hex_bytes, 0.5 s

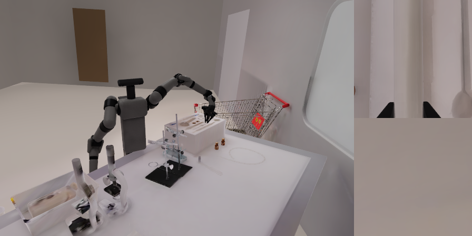R -599 1193 1273, 4 82 -57, -66 -41 -63, 89. L 238 662 1730, -33 86 -40, -75 1 66, 16. Base. Camera 874, 0 34 94, 100 0 0

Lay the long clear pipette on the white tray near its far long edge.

80080080080080080001C7E08267FF7E07FE827E69800800800
